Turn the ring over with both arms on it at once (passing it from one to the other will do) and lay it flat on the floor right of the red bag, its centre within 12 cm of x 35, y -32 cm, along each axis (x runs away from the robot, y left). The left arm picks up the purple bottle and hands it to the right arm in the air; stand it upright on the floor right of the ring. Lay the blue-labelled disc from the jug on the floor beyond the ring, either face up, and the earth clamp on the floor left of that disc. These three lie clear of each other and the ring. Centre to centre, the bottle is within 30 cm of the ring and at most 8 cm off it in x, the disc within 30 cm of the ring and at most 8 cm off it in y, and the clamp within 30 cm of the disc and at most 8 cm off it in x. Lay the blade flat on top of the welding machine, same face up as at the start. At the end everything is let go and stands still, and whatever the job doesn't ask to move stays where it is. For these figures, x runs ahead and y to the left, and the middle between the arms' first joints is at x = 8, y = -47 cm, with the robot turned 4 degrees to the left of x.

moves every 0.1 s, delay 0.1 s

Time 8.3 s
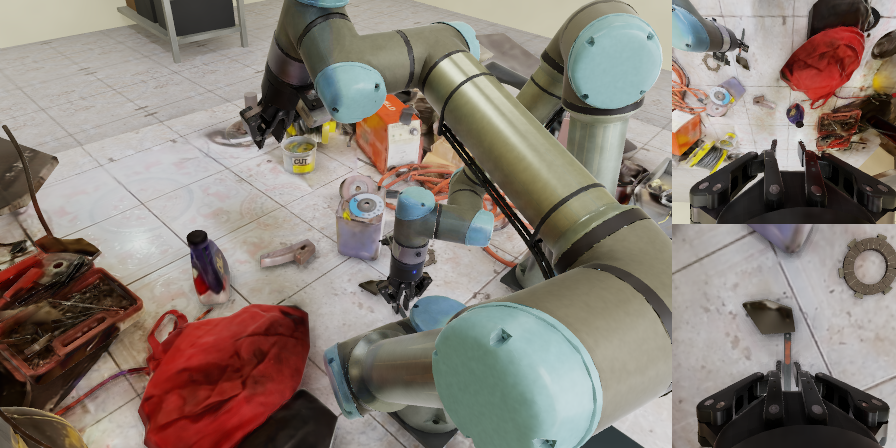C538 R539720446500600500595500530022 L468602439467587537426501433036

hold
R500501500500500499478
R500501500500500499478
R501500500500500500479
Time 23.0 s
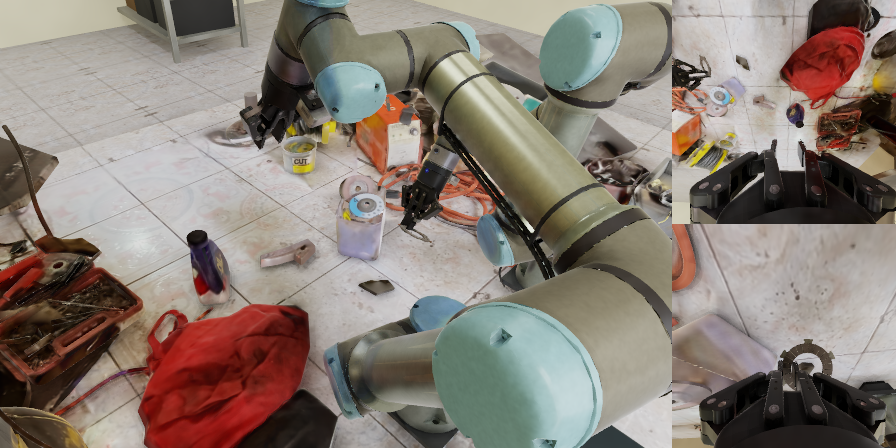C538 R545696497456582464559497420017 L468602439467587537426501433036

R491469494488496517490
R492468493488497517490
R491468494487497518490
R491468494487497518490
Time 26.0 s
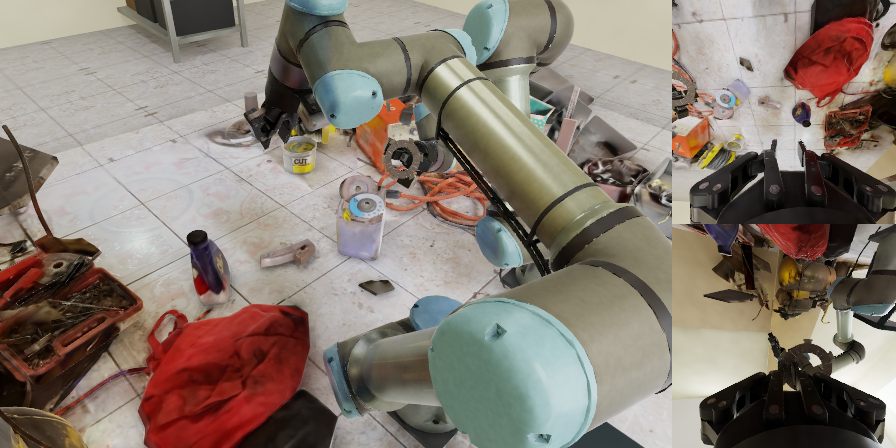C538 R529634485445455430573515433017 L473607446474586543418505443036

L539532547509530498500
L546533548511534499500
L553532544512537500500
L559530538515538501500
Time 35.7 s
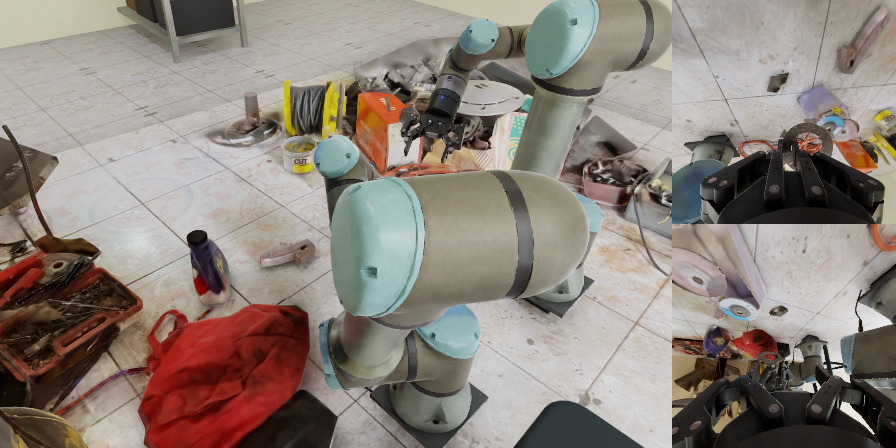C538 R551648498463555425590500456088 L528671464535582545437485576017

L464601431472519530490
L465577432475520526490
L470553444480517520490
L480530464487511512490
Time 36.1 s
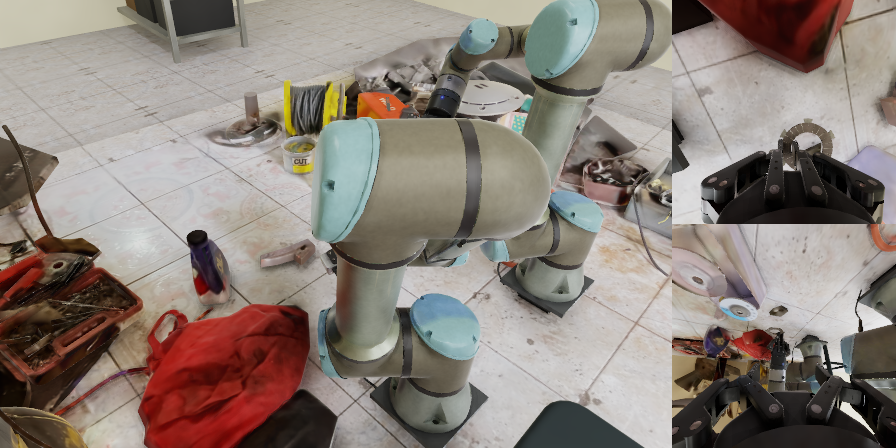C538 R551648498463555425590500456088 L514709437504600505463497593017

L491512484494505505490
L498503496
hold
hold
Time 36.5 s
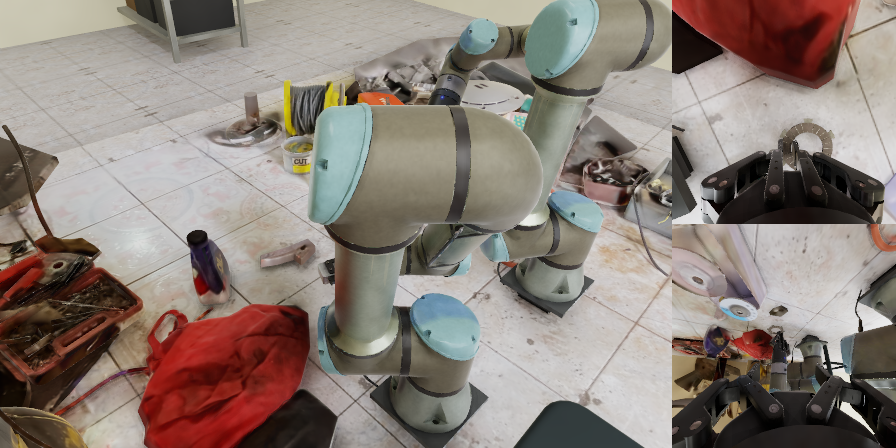C538 R551648498463555425590500456088 L512712433500600500467500594017

hold
hold
L500505500
L500515501
L500524500
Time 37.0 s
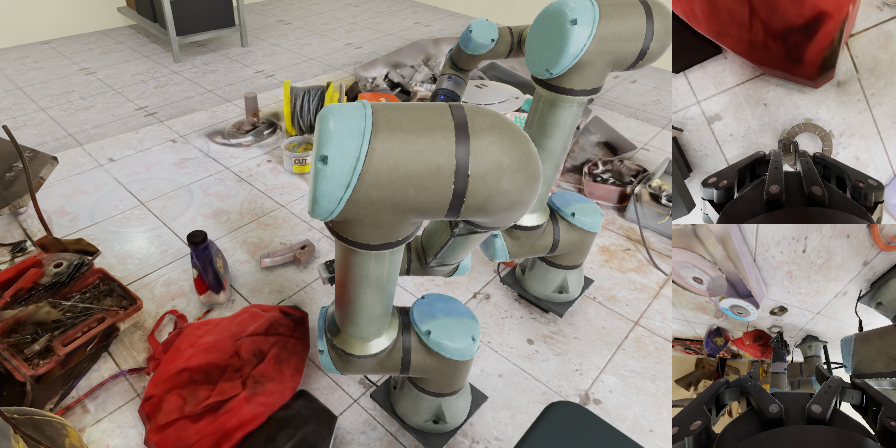C538 R551648498463555425590500456088 L512714434500600500467500595017

L500523499
L500512499
L500503500
hold
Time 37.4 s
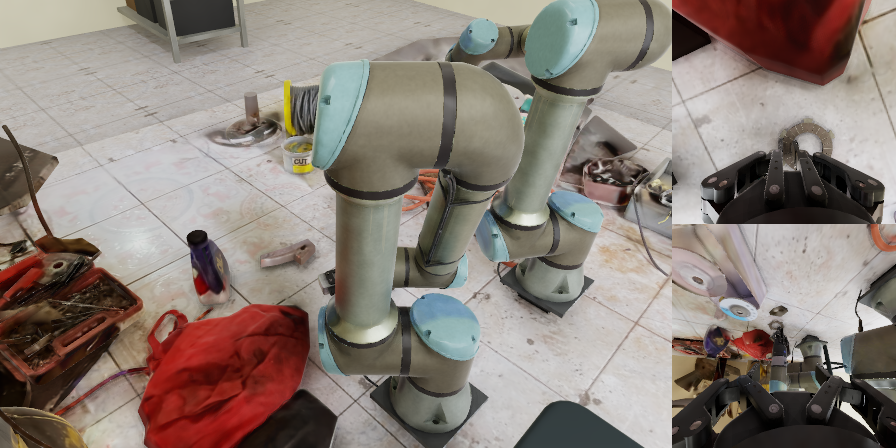C538 R551648498463555425590500456088 L512719433500600500467500595017

hold
hold
L500500500500500500519
L500500500500500500519
L500499500500500500519
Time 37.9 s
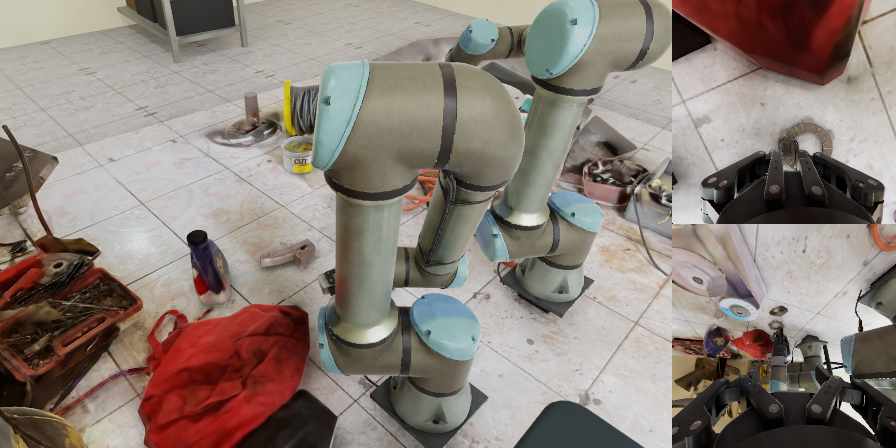C538 R551648498463555425590500456088 L512719433500600500467500595024

L500499500500500500511
L492478503
L483457505
L477439507501500500540
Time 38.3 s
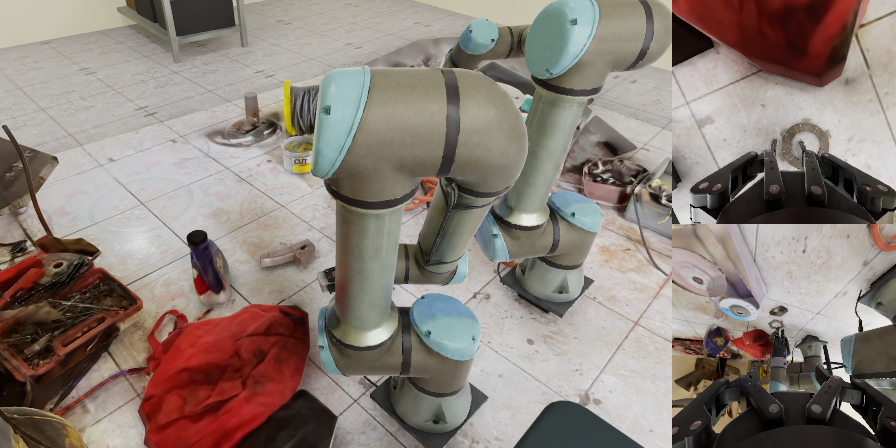C538 R551648498463555425590500456088 L510715434500600499467501595035

L477440505500500500540
L477440506500500500540
L476441506500500500539
L477441506500500500527
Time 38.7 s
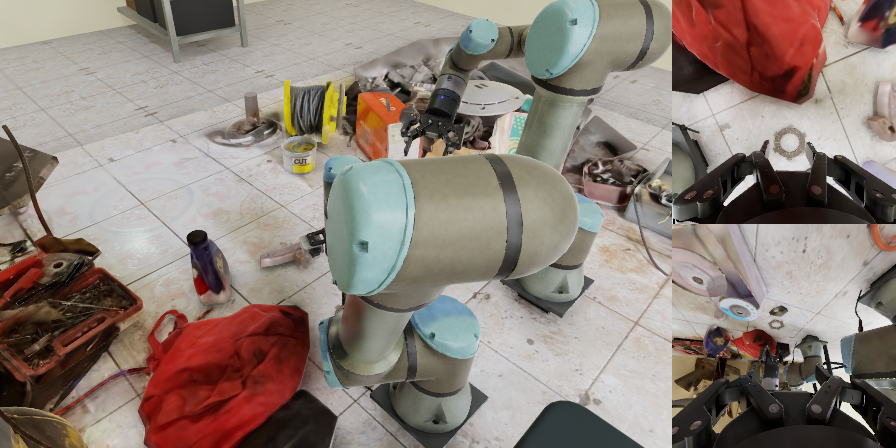C538 R551648498463555425590500456088 L501690436500600500468500595073

L477441505500500500514
L486463503
L493485501
hold
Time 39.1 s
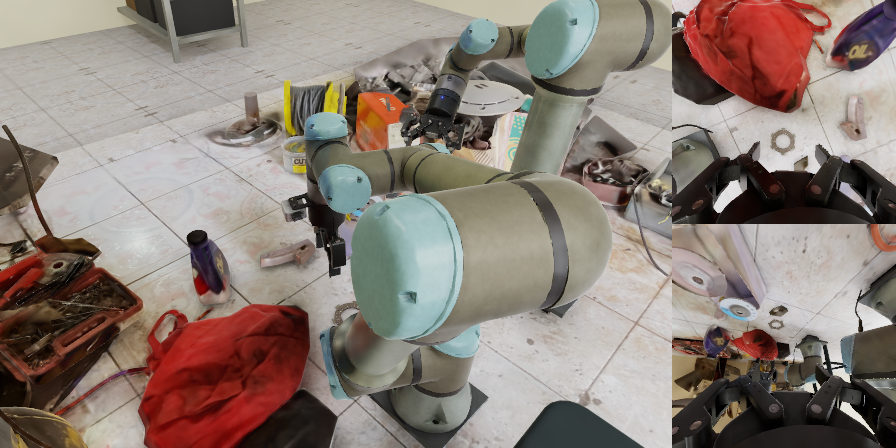C538 R551648498463555425590500456088 L495676438500600500468500595087

hold
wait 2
L496497505501495499500
L482490518504484498500
L460482534507468496500
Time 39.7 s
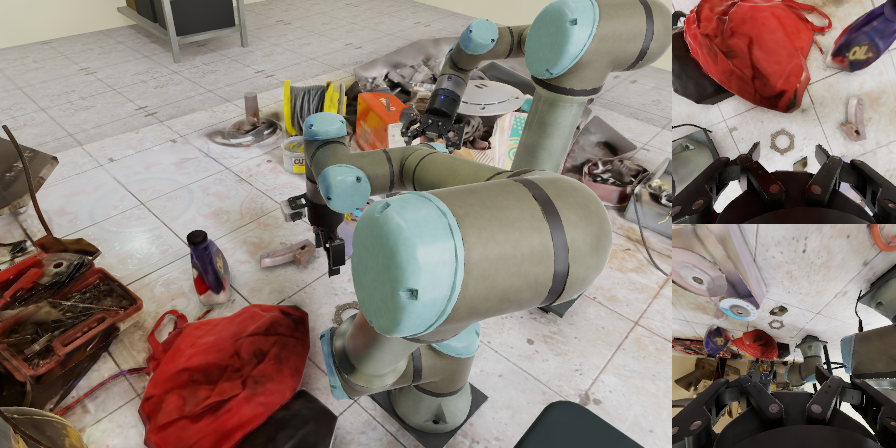C538 R551648498463555425590500456088 L493674440501600501461499592087

L433478546509454494500
L407480549511445492500
L386486542512441491500
L374494526513443492500
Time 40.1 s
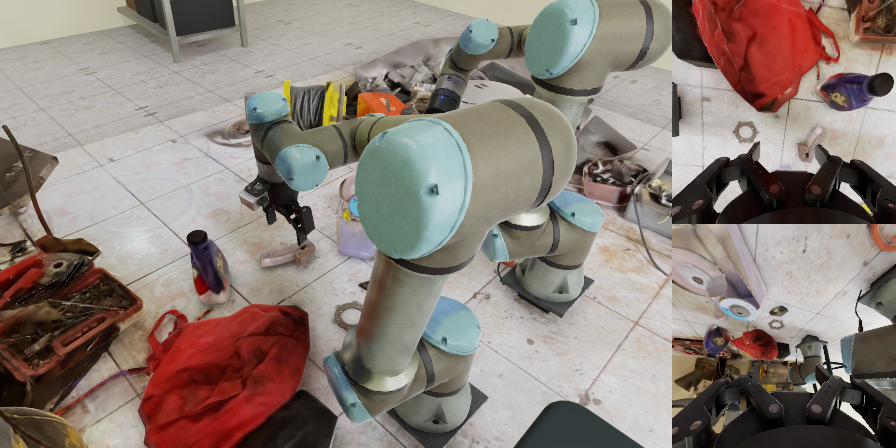C538 R551648498463555425590500456088 L462667457504599517413495550087

L376501509512448492500
L395506496510459494500
L431506493506473495500
L470504496503488498500
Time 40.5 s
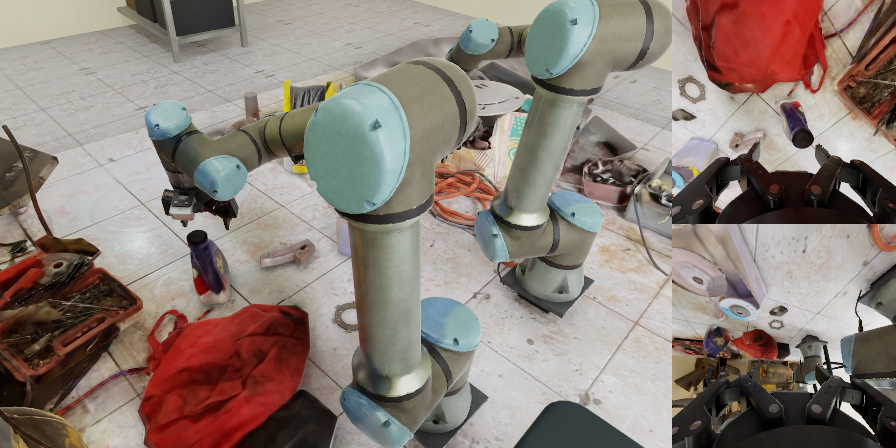C538 R551648498463555425590500456088 L422668458498595530400499496087

L493501499501497499500
hold
hold
hold
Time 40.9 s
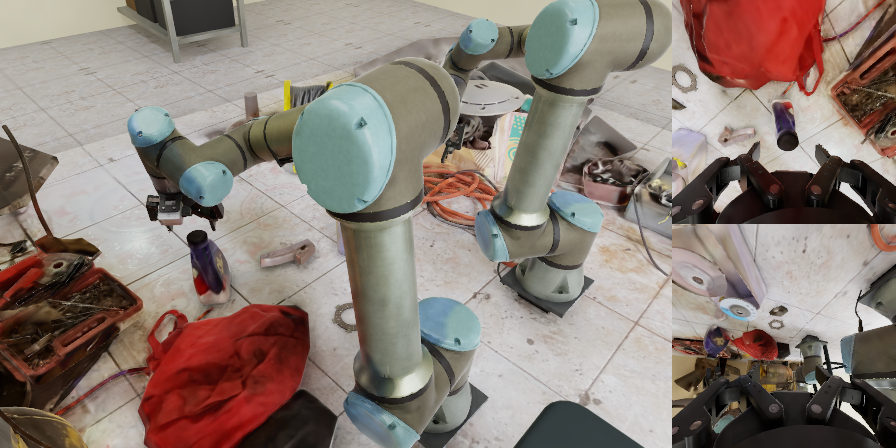C538 R551648498463555425590500456088 L420668458498595531400500493087

hold
L500514505
L498543515500499500500
L499569522500498500500
L501565519
L502535509
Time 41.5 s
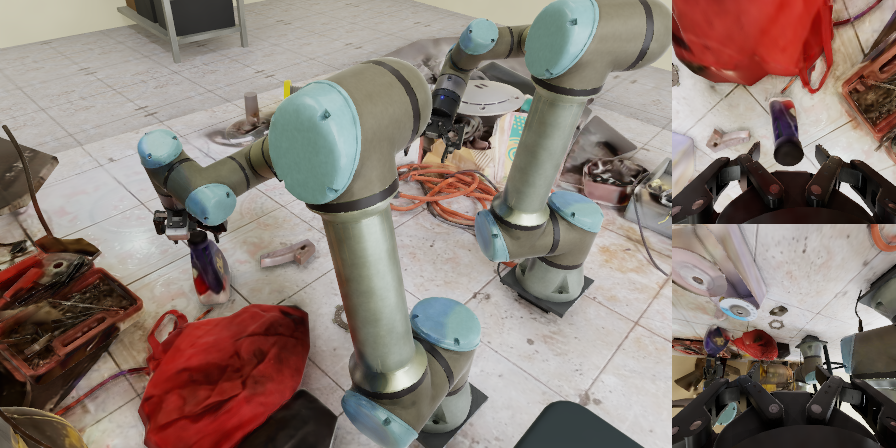C538 R551648498463555425590500456088 L420687464497595531400500491087

L501510502
hold
hold
hold
L500500500500500500460
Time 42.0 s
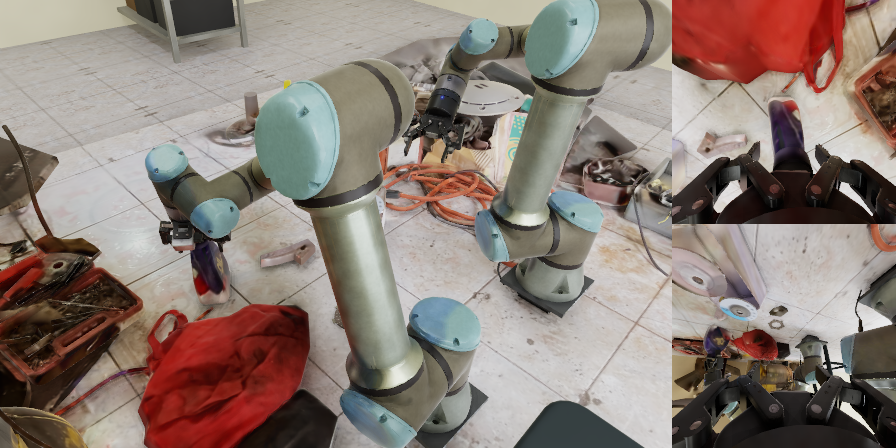C538 R551648498463555425590500456088 L420689464497595531400500491087

L500500500500500500460
L500499500500500500460
L500499500500500500460
L500500500500500500460
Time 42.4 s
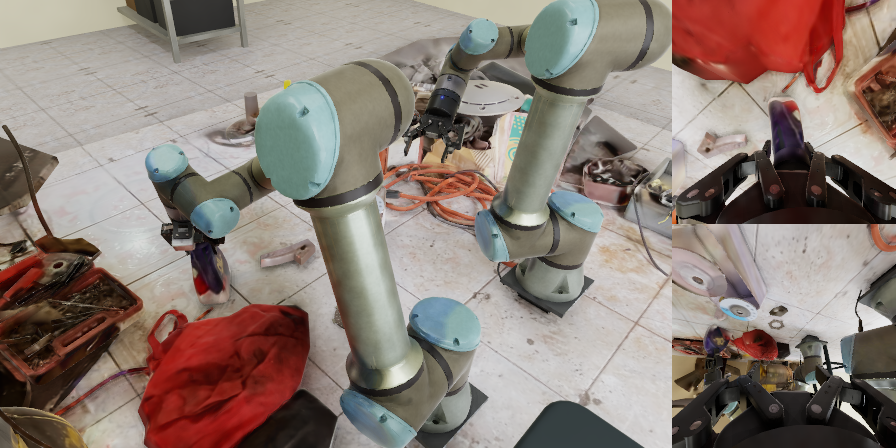C538 R551648498463555425590500456088 L420689464497595531400500491055

L500500500500500500460
L500500500500500500460
L500500500500500500460
hold
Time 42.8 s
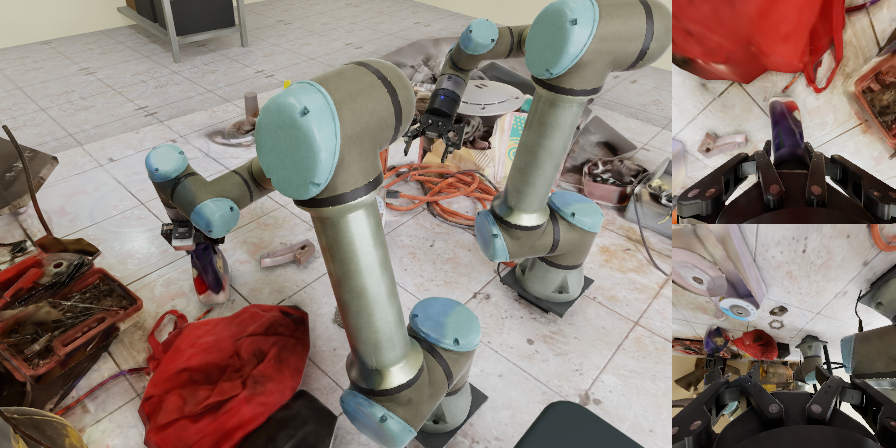C538 R551648498463555425590500456088 L420689464497595531400500491055

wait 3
L502480503
L504460505
L509444512
L512447515
L516448520
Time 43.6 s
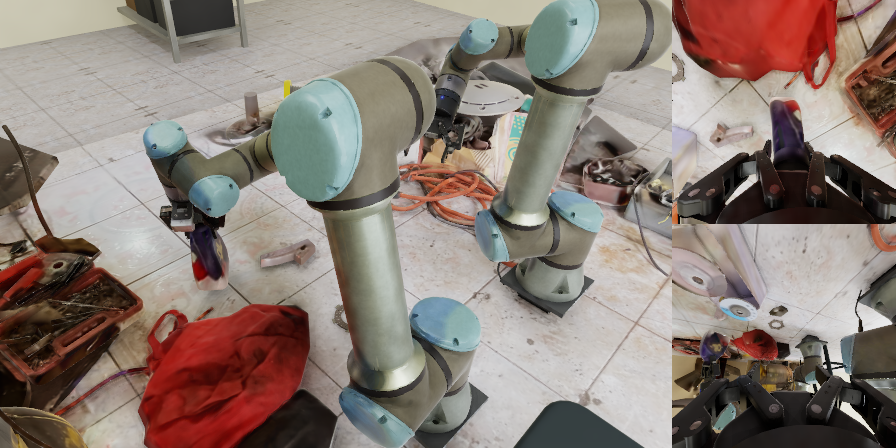C538 R551648498463555425590500456088 L422676466498595531400500491054

L517449521
L519449522
L518450521
L512468514
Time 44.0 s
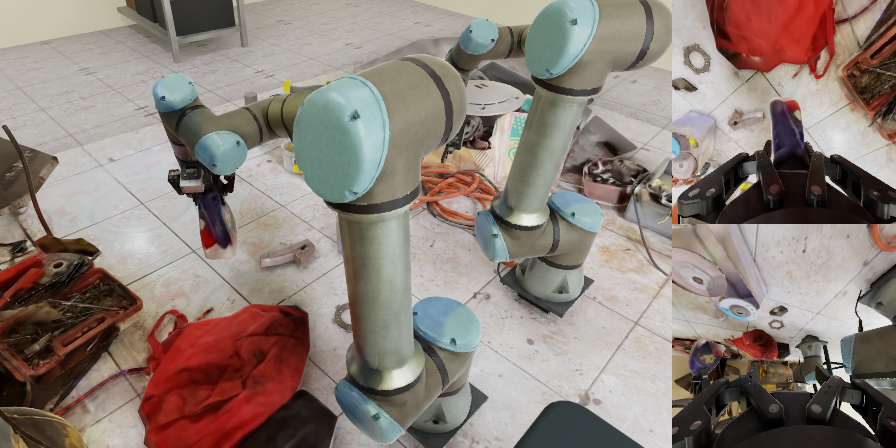C538 R551648498463555425590500456088 L429658474498595531400500491054

L505485506
hold
hold
L506498504
L524496513500503500490
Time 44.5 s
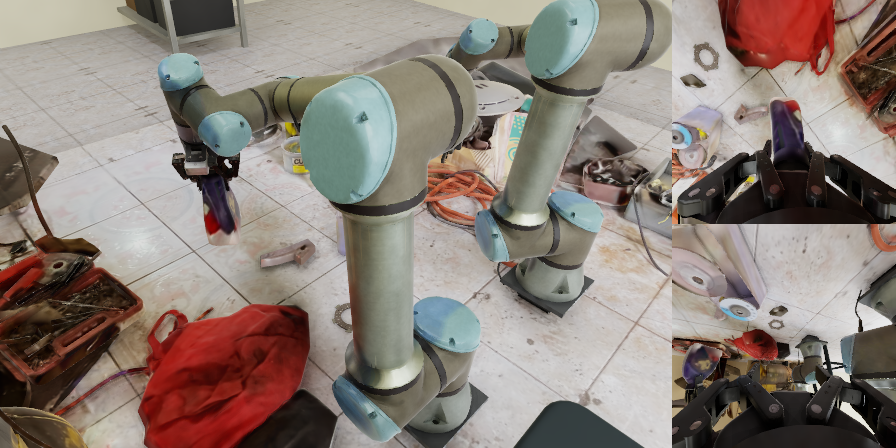C538 R551648498463555425590500456088 L431652476497595531400500491054

L550493525500506500490
L576490533500510499490
L596489534500512499490
L611489530500514499490
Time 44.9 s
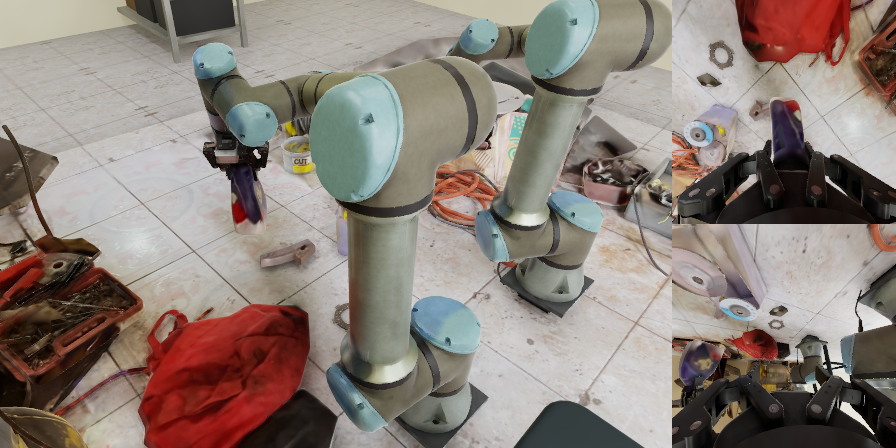C538 R551648498463555425590500456088 L455649487502595531400501502054

L621491522500515499490
L625493512500517499490
L623496500500517499490
L614498489500516499490
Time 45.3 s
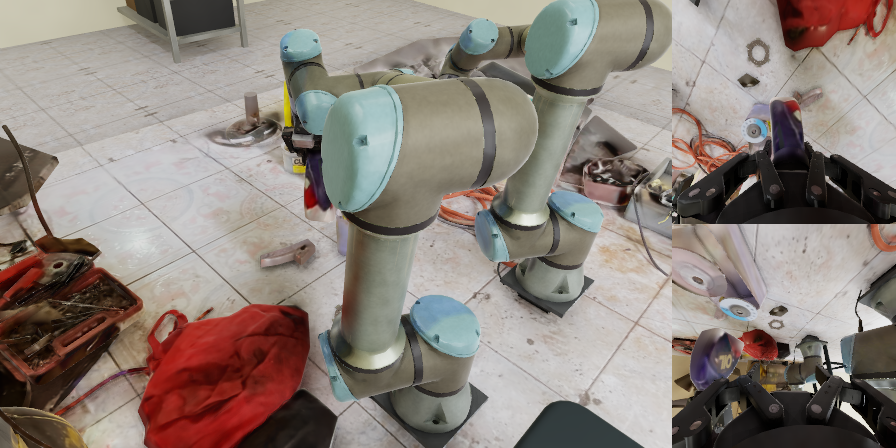C538 R551648498463555425590500456088 L500646493509595530403502522054

L602500481499515499490
L587502476499514499490
L570504476500512499490
L550504479500509499490
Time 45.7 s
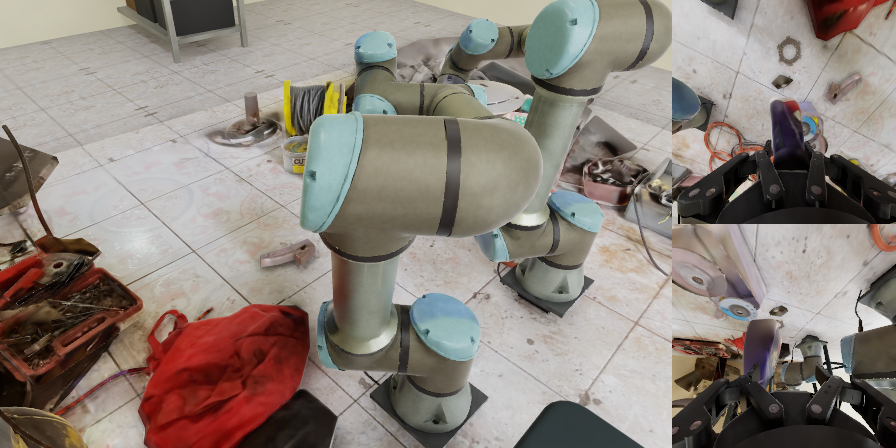C538 R551648498463555425590500456088 L534647485515595527408504540054

L530503487500505499490
L513501494
L503500498
L500499500
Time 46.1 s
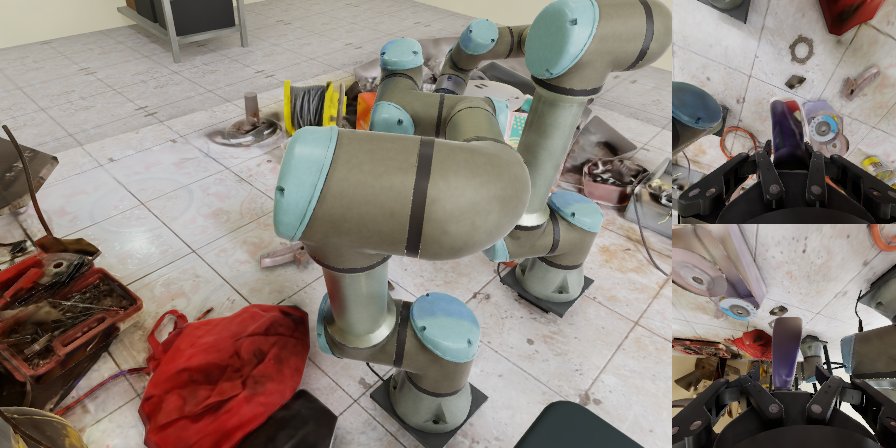C538 R551648498463555425590500456088 L541648482517595526410504543054

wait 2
R491512486501500499500
R477533457
R473541444502500499500
R483525463
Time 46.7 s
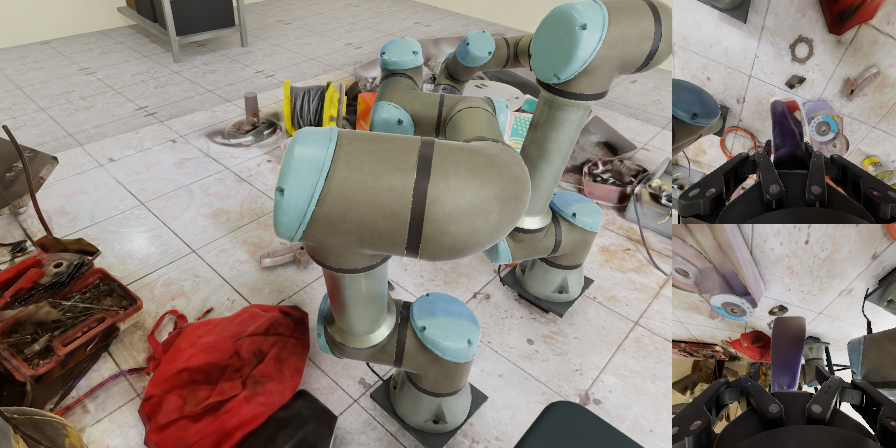C538 R546655489464556425590500457088 L541648482517595526410504543054

R495507490
hold
hold
hold
R500500501500500500460
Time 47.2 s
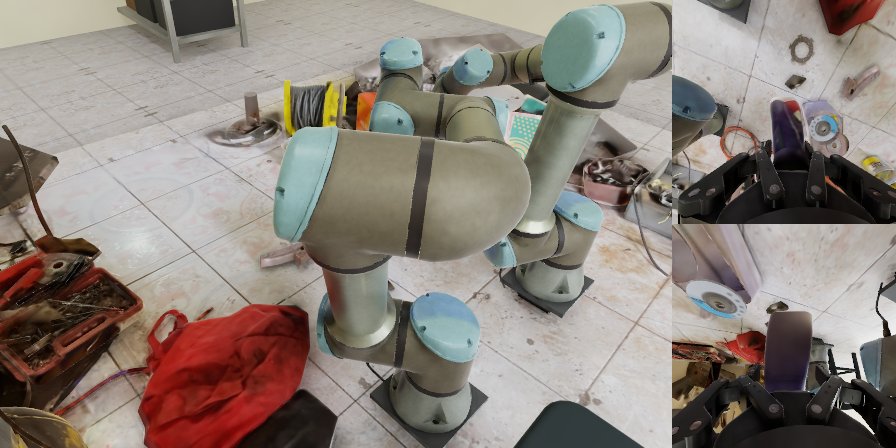C538 R543659483464557426590500457088 L541648482517595526410504543054

R500500500500500500460
R500500500500500500460
R500500500500500500460
R500500500500500500460
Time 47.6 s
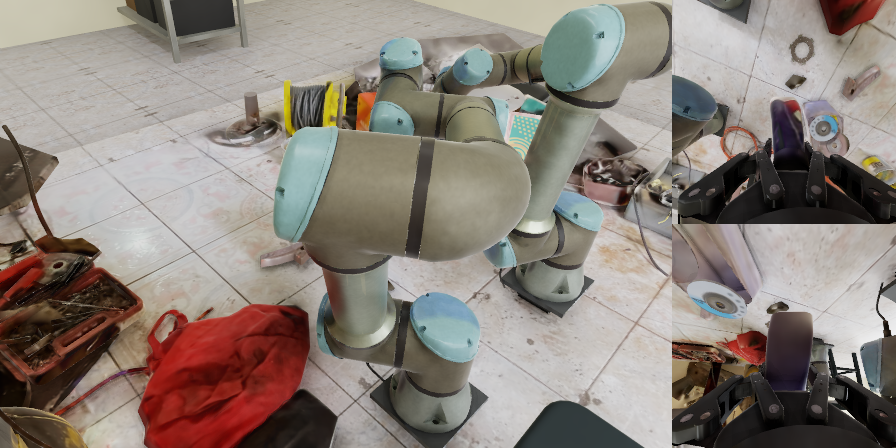C538 R543659483464557426590500456064 L541648482517595526410505544054

R500500500500500500460
R500500500500500500460
hold
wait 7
L500500501500500501534
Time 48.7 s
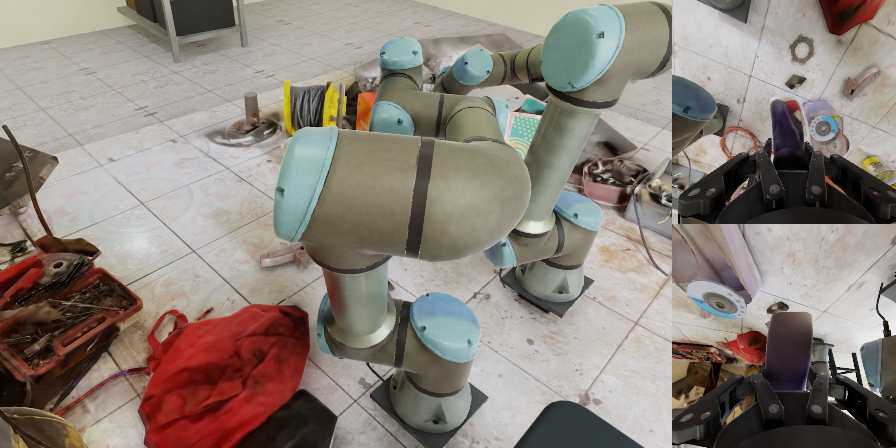C538 R543659483464557426590500456064 L541648482517595526410504544054

L500500501500500501534
L500500500500500500534
L500500499500500499527
L500501499500500500514
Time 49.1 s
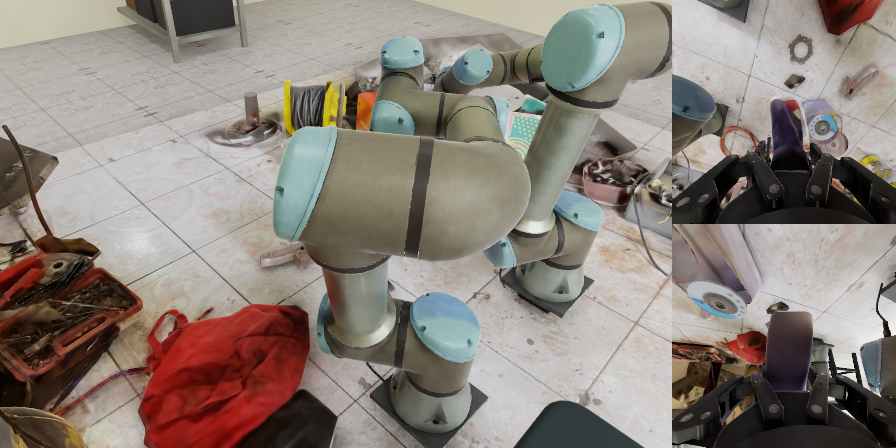C538 R543659483464557426590500457064 L541647482517595526410504543085

hold
L497486493
L494470487
L492458483
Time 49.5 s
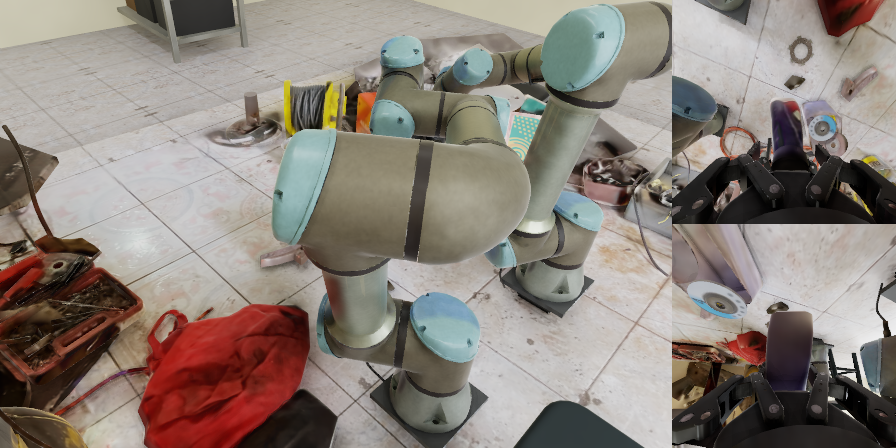C538 R543659483464557426590500457064 L540643480516595526410504543087

L492460483
L492460483
L491460483
L494474489
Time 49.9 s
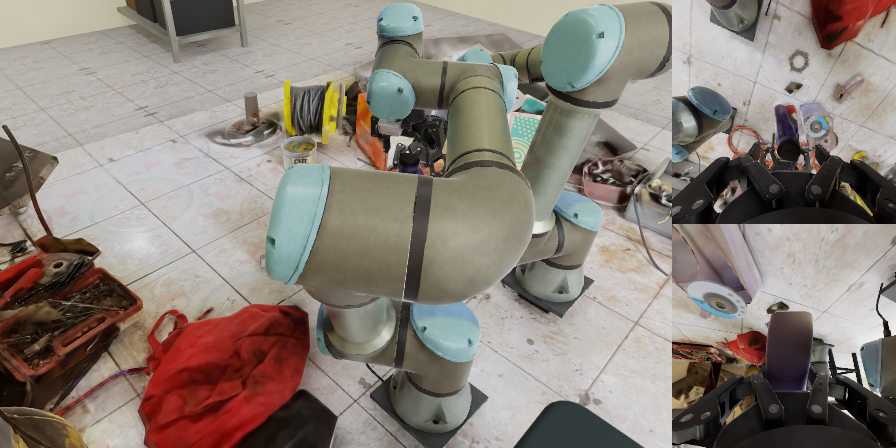C538 R543659483464557426590500456064 L538630474516595526410504543087

L497489495
hold
hold
hold
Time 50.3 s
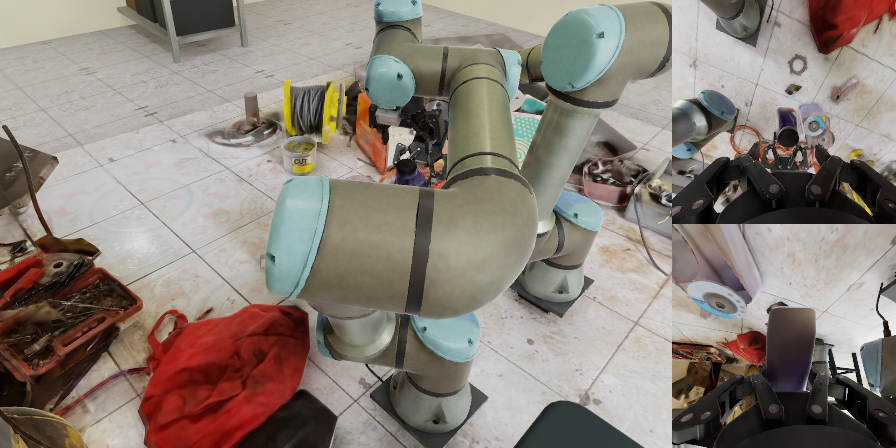C538 R543659483464557426590500456063 L537625472516595526410504543087

hold
hold
R504510502
R512535506500500499490
R524566509499500499490
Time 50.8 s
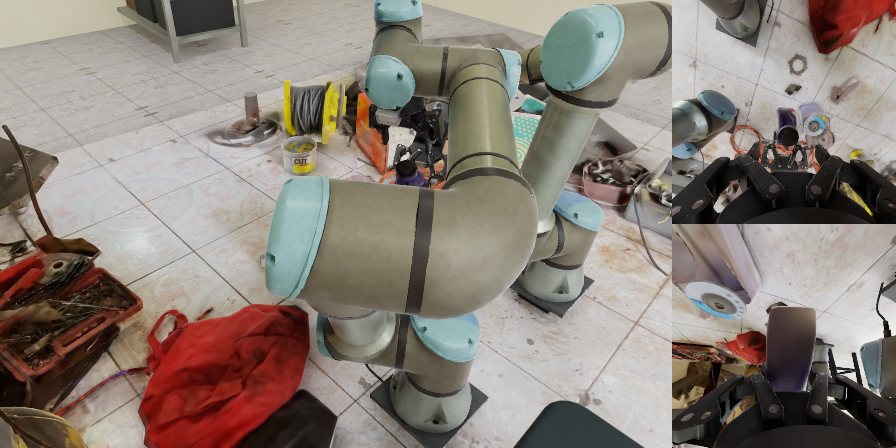C538 R545663484464557426590500456063 L537625472517595526410504544087

R533585504498500498490
R536586494
R532572486499500499490
R522547487
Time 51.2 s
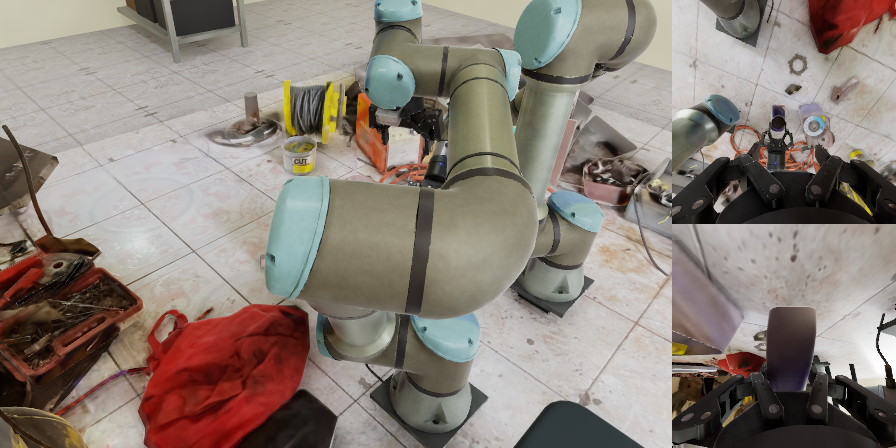C538 R555690483465556424590497456063 L537625472517595526410504544087

R511521494
R503506499
hold
hold
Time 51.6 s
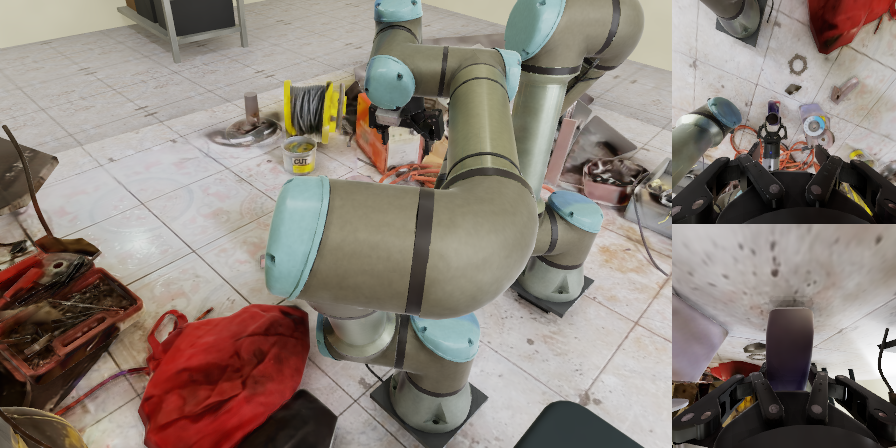C538 R559698481465555424590497456063 L537625472517595526410504544087

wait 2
R501502501
R501502500
R500503500
R500502500
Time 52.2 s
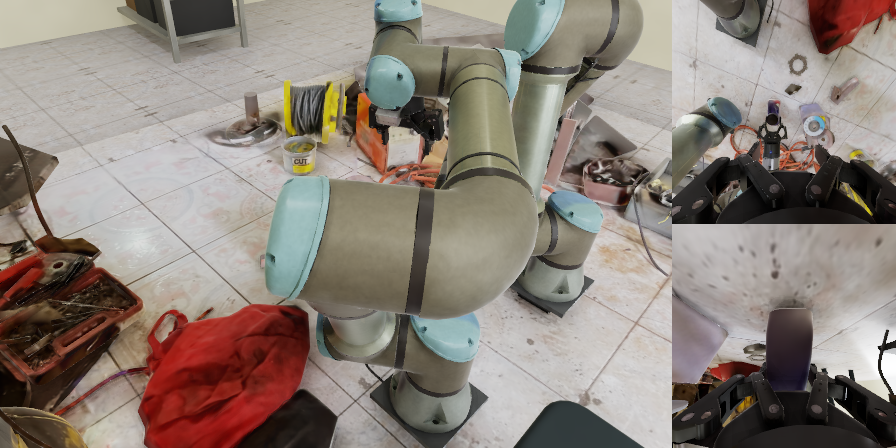C538 R559699481465555424590497456062 L537625472517595526410504544087

hold
hold
hold
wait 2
R500500500500500500525
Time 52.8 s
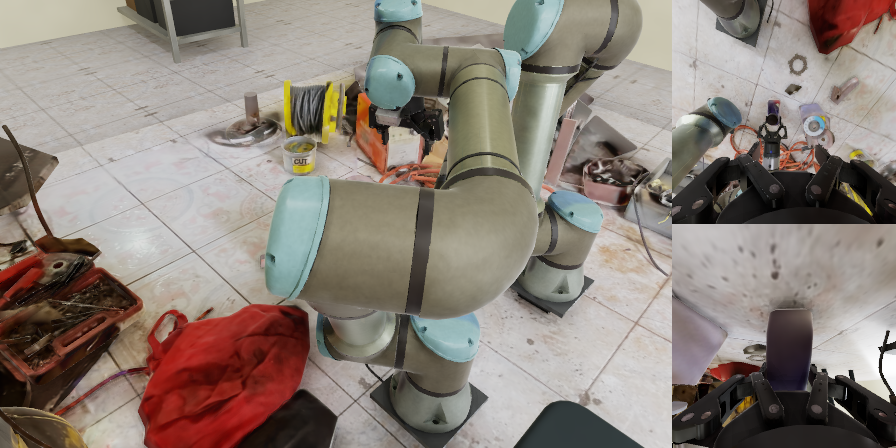C538 R559699481465555424590497456063 L537625472517595526410504544087

R500500500500500500525
R500499500500500500525
R500499500500500500519
R500499500500500500507
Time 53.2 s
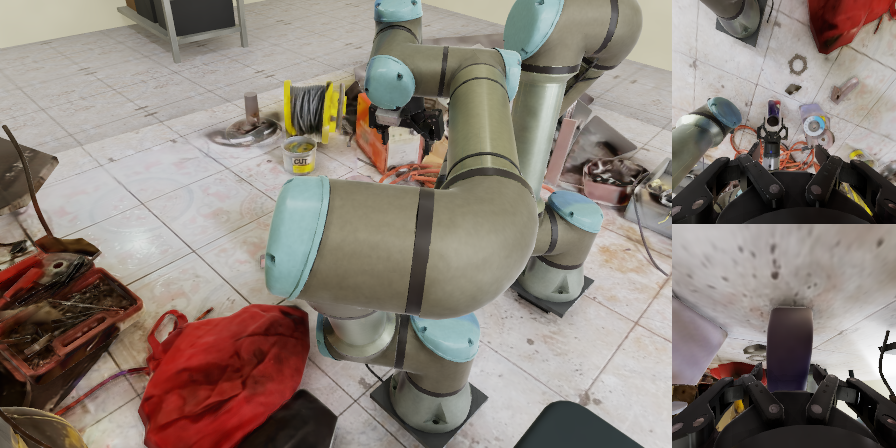C538 R559699481465555424590497456084 L537625472517595526410504544087

hold
R504481509
R508463518
R511450525
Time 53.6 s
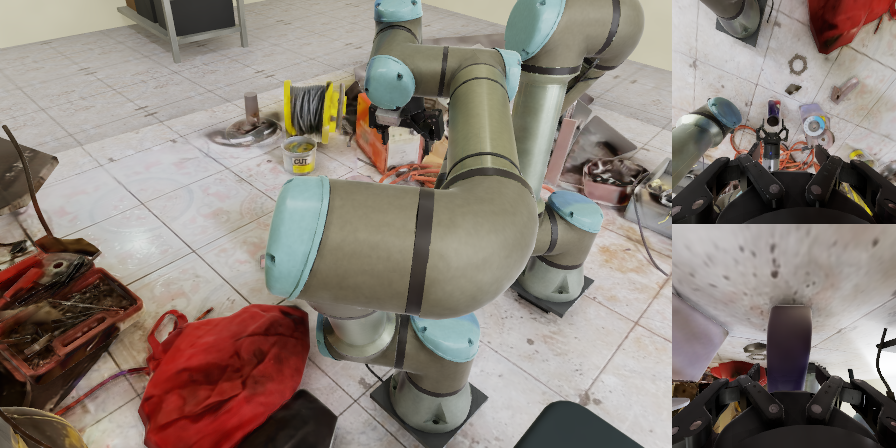C538 R560693484465555424590497456088 L537625472517595526410504544087

R511451524
R511451524
R512451524
R512452524
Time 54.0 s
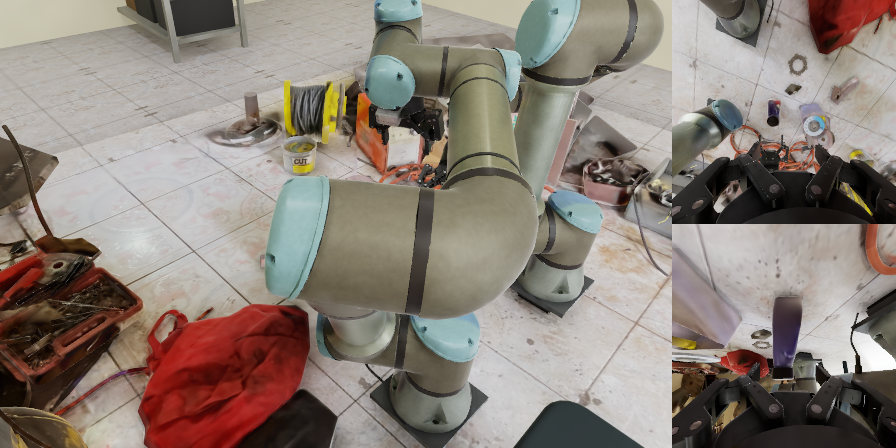C538 R565675493465555424590497456088 L537625472517595526410504544087

R511452524
R507469515
R503487506
hold
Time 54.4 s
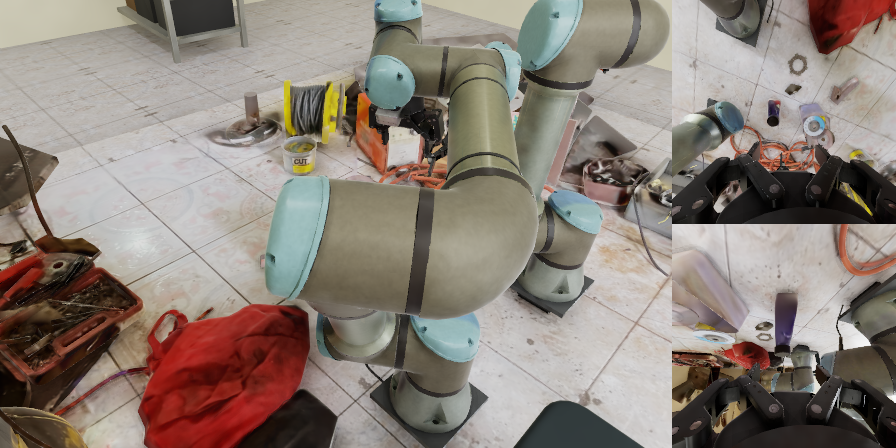C538 R567663499465555424590497456088 L537625472517595526410504544087

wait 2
L499501502500499500500
L497504505499496499500
L492508511497490499500
L487514516496485498500
L482518522495480498500
